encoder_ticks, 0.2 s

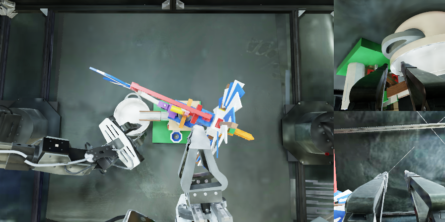R joints 28 20 -22 -91 111 0, -3 -41 416, 99 13 1, -1 -3 100, 22. L joints -14 2 38 41 37 97, 1 86 62, 32 -39 -86, 79 62 2, 18. Camera 2 -4 694, 9 2 -100, 1 -100 -2
2363,2279,1796,1015,3311,2047,22,1893,2074,2483,2515,2472,3154,18

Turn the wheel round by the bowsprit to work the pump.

2363,2279,1796,1015,3311,2047,22,1861,2019,2481,2474,2529,3189,18
